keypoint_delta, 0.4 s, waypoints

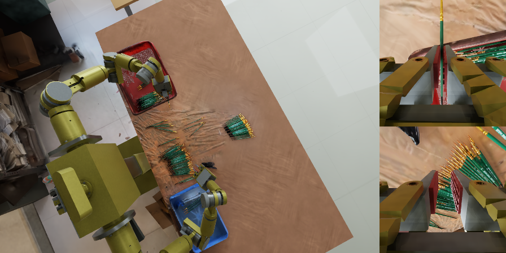R 39 1205 -161, -31 91 26, -62 1 -78, 16. L -141 1171 281, 5 98 -20, -97 1 -23, 4. Camera 1287, 0 100 8, 100 0 0

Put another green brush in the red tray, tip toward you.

R490498558517498516541516497 L472500526484499507476499490
